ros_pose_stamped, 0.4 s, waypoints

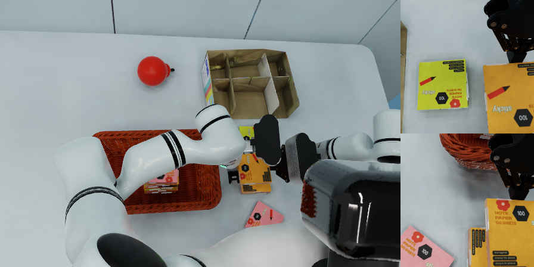R 264 -131 90, 16 31 -94, 99 0 17, 0. L 265 -32 86, 9 -32 -94, -99 2 -10, 0. Camera 3 205 928, 39 -17 -91, -9 -98 15
right_pose: {position: {x: 0.2639, y: -0.1310, z: 0.0902}, orientation: {x: -0.688, y: -0.704, z: -0.167, w: 0.051}}
right_gripper: {position: 0.0000}
left_pose: {position: {x: 0.2650, y: -0.0321, z: 0.0863}, orientation: {x: 0.684, y: -0.711, z: 0.146, w: 0.080}}
left_gripper: {position: 0.0000}

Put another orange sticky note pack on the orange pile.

right_pose: {position: {x: 0.2613, y: -0.1429, z: 0.0419}, orientation: {x: -0.691, y: -0.699, z: -0.175, w: 0.061}}
left_pose: {position: {x: 0.2606, y: -0.0634, z: 0.0411}, orientation: {x: 0.681, y: -0.710, z: 0.157, w: 0.088}}
